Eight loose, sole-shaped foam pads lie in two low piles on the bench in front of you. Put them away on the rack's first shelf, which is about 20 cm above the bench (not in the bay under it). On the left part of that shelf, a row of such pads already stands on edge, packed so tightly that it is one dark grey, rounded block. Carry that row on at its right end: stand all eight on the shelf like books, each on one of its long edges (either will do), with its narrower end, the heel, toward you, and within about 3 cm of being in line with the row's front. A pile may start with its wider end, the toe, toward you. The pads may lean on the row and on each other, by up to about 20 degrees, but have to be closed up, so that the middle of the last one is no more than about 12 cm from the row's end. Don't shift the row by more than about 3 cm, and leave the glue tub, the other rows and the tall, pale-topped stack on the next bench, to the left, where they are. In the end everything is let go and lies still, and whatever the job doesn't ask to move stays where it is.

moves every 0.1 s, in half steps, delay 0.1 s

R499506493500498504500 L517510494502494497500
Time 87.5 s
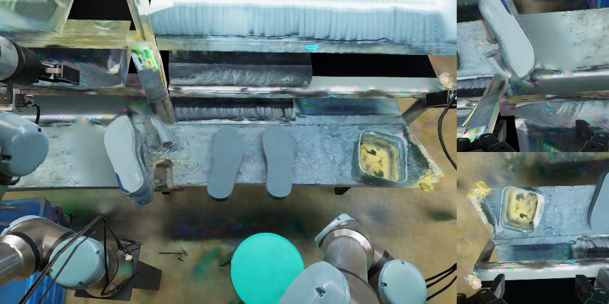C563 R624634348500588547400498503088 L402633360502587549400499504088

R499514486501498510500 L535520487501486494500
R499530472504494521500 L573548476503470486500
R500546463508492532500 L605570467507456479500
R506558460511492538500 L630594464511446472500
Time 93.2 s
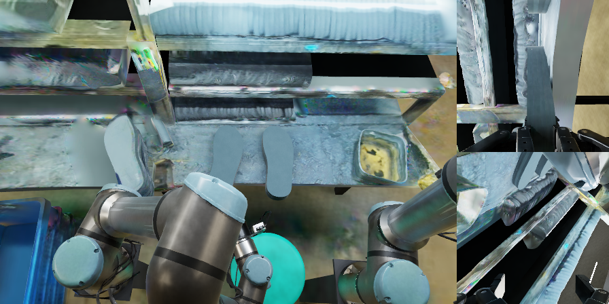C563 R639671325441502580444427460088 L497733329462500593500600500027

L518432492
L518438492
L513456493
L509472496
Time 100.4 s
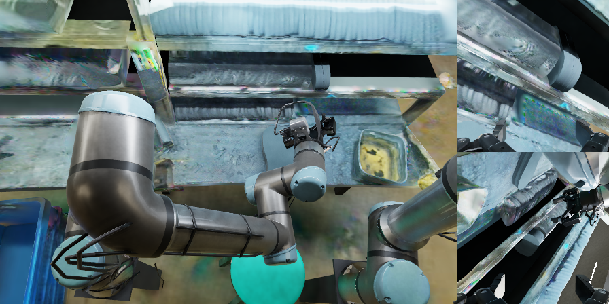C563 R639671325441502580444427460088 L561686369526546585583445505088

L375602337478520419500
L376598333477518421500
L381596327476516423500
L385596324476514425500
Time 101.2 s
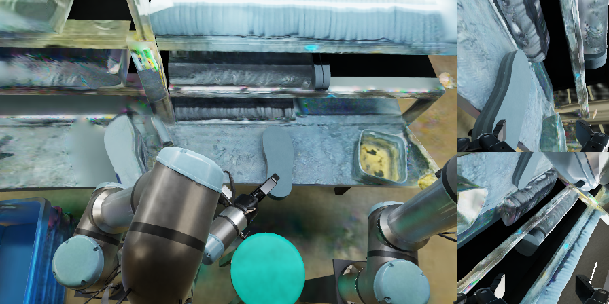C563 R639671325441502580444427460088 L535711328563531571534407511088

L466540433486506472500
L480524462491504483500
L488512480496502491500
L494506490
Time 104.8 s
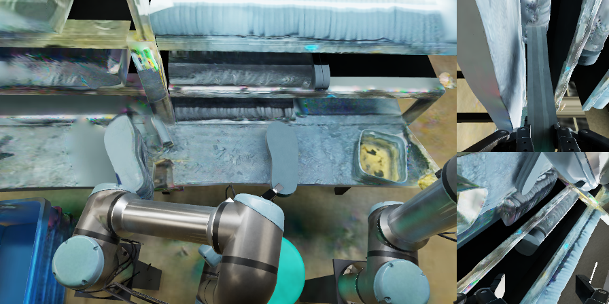C563 R639671325441502580444427460088 L546725330572500569500400500027

L504484497
L503492499
L501494498
hold
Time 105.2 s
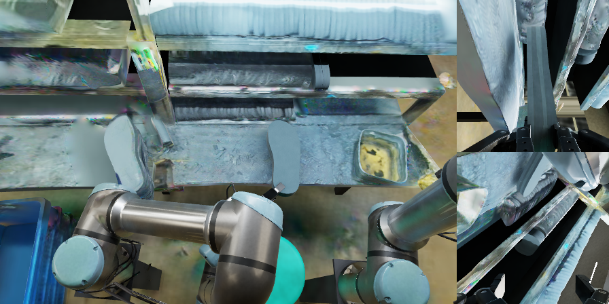C563 R639671325441502580444427460088 L547723330572500569500400500027

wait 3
L514482499502500508490
L528468499506500515490
L557434497513502535490
L579404498518504549490
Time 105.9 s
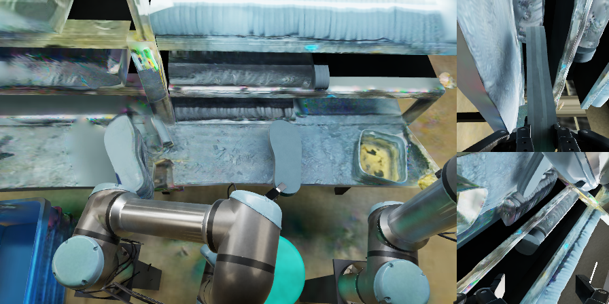C563 R639671325441502580444427460088 L549721329572501569503400499027

L594382500522506563490
L600370501524510573490
L602364506524512577490
L599362511524514580490
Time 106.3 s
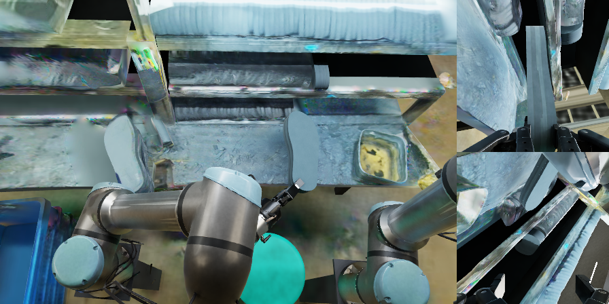C563 R639671325441502580444427460088 L560708329572513568526404490027

L599356523522516581490
L601350533519516581490
L596346558513514580490
L590344582507510577490
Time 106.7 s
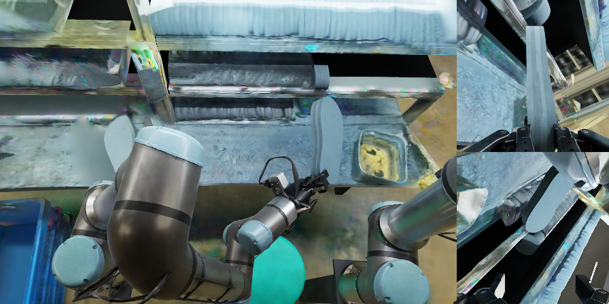C563 R639671325441502580444427460088 L573691331569531565556420479027

L573356616500504573490
L556368646496498569490
L537392672494494565490
L524412692496490562490
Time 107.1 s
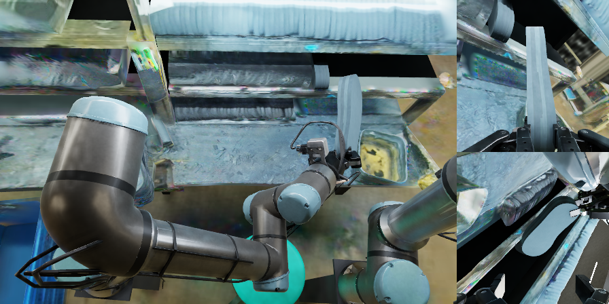C563 R639671325441502580444427460088 L584672345556552565579444476027

L521444701506494563490
L521470706516498566490
L530498709522490560490
L538516711524480552490
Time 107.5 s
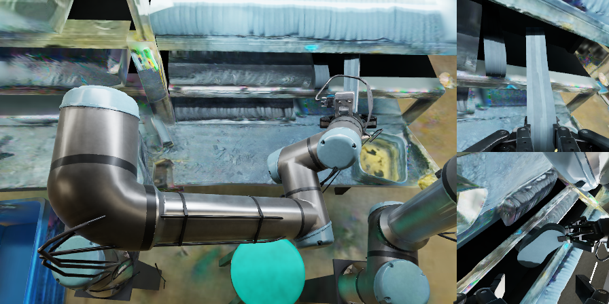C563 R639671325441502580444427460088 L587666366541562567591464478027

L530528706517460535490
L517536700514444519490
L497540666510440508490
L483540634507442499490
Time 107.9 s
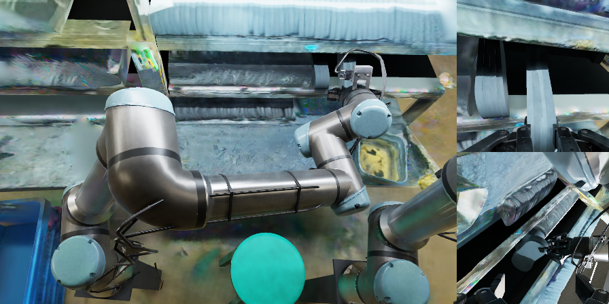C563 R639671325441502580444427460088 L591669393518561577598482492027

L479534591505456498490
L479528559505470498490
L485520535503482499490
L489514519503490499490
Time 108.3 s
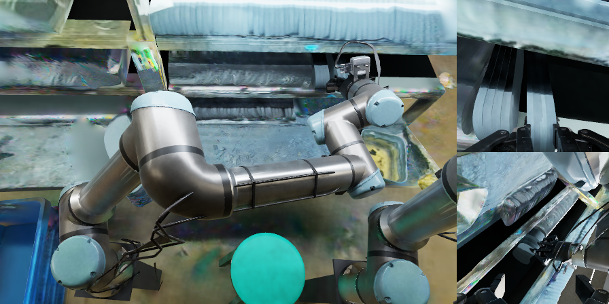C563 R639671325441502580444427460088 L589672403505559580598482507027

L493508512
L496506507
L497504505
L498504503
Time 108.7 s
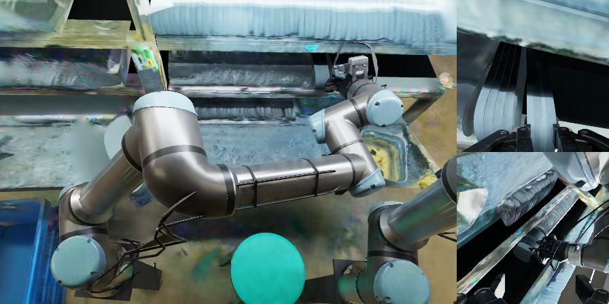C563 R639671325441502580444427460088 L588673404503559581598481510027

L500504504
L500504504
L500504504
hold
L499500502500500500521
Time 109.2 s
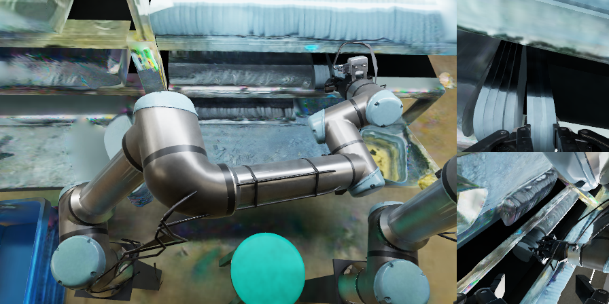C563 R639671325441502580444427460088 L587673405503559581598481510027

L500500500500500500521
L500500500500500500521
L500500500500500500521
L500496491500500500517
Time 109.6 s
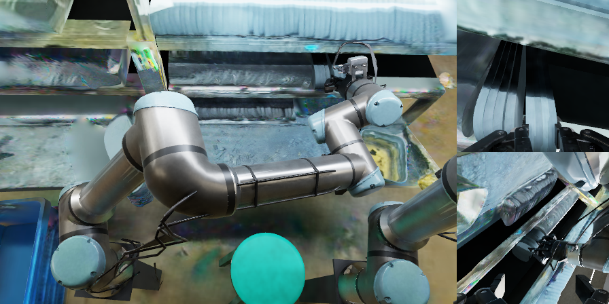C563 R639671325441502580444427460088 L587673405503559581598481510039

L501494482
L496480445500504500500
L490464410500508500500
L477452377498514499540
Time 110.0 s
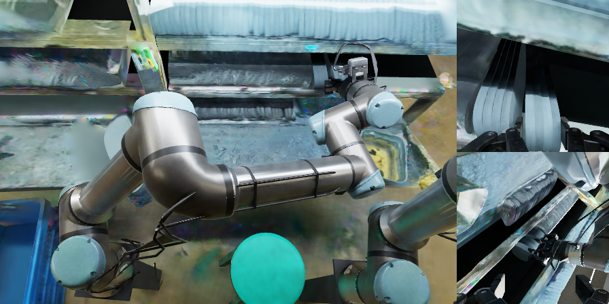C563 R639671325441502580444427460088 L587673402503559581598481510048

L462444353498520499540
L449444348500524500540
L438448349500526500540
L441460376500524500528
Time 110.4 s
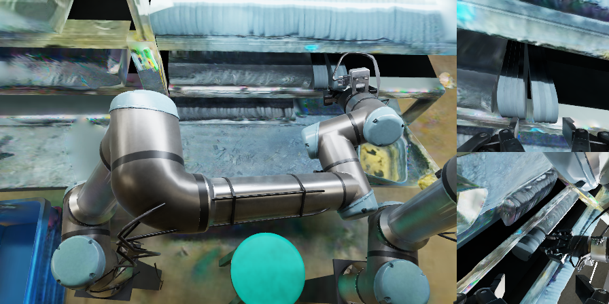C563 R639671325441502580444427460088 L583667386509559580598481503067

L449470403500520500514
L464482437500514500500
L477490462500508500500
L488494480
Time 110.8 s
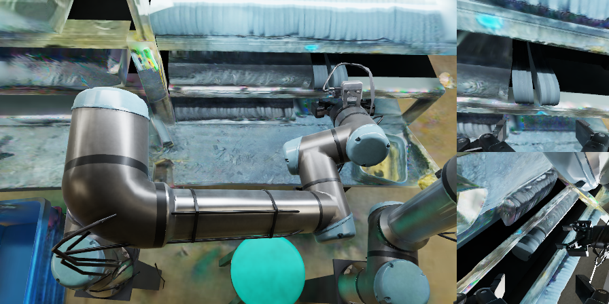C563 R639671325441502580444427460088 L577663374515559580598481495088

L495496488
L498498495
L500498496
hold
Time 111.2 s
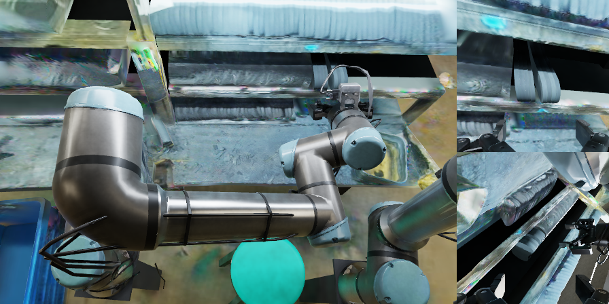C563 R639671325441502580444427460088 L576662372516559579598481494088

hold
hold
hold
hold
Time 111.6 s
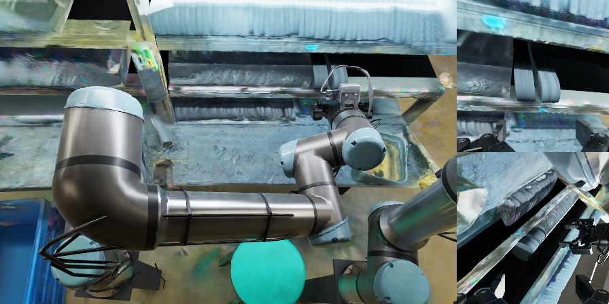C563 R639671325441502580444427460088 L576662372516559579598481494088

hold
hold
hold
hold
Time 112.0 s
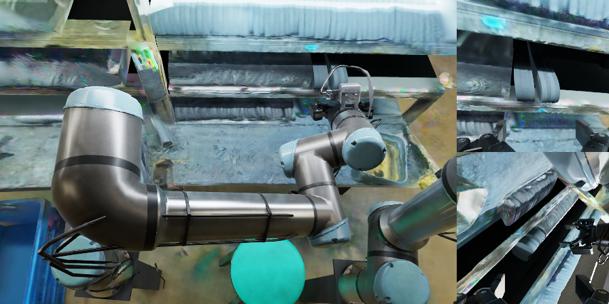C563 R639671325441502580444427460088 L576662372516559579598481494088

hold
hold
hold
hold
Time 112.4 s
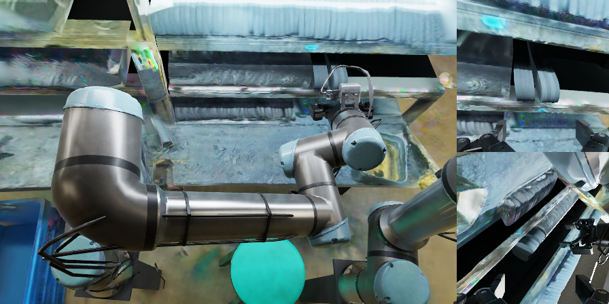C563 R639671325441502580444427460088 L576662372516559579598481494088

done
